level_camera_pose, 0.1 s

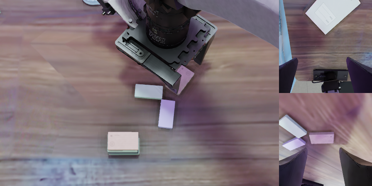R 74 672 277, 2 100 -1, 62 0 78, 57. L -385 401 277, -1 89 45, 100 0 3, 87. Camera 708, 1 94 34, 100 -1 0
R518668319502600499562500578057 L404600319499589545600500503087

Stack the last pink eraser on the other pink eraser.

R519669320501600498559500581058
